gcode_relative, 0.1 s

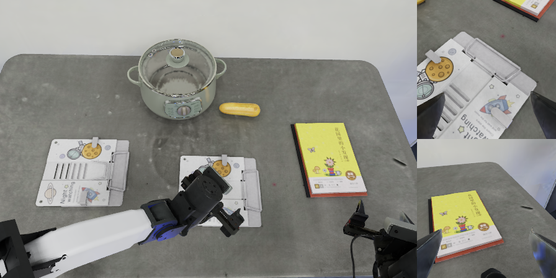R 227 -417 186, 91 -26 -33, -28 -96 -1, 88. L 275 -73 122, 49 -54 -69, -75 -66 -1, 87. Camera -8 5 847, 53 -5 -85, 0 -100 5

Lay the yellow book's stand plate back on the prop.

T1 G91 G1 X0.0 Y0.0 Z0.0 A0.0 B0.0 C0.0 S87.4
T2 G91 G1 X-9.0 Y11.8 Z11.8 A0.0 B0.0 C0.0 S87.8
